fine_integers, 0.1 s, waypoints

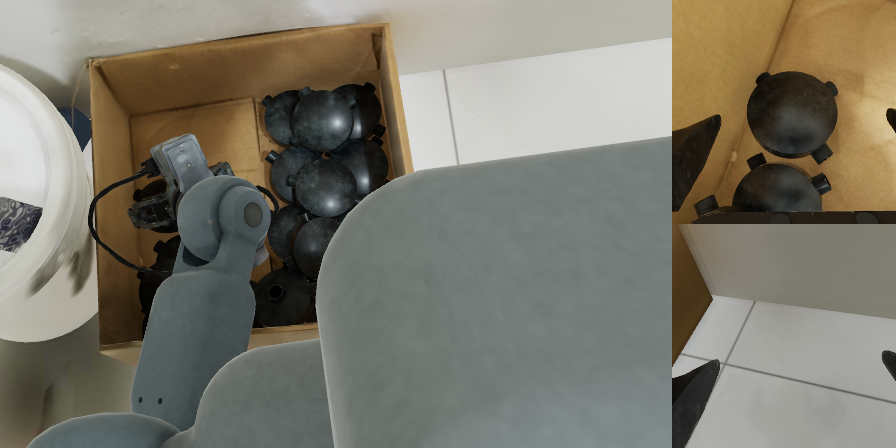R 309 -335 237, 79 21 -57, 26 -97 1, 101. L 398 252 122, 41 31 -86, 38 -91 -15, 101. Camera 36 73 1245, 24 -3 -97, -14 -99 0
30905,-33497,23724,-26591,-3592,-13954,10140,39773,25235,12164,-27662,-4931,-6985,10140

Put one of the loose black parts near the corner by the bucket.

30905,-33497,23724,-26591,-3592,-13954,10140,39690,26055,9764,-27104,-6005,-5528,10140
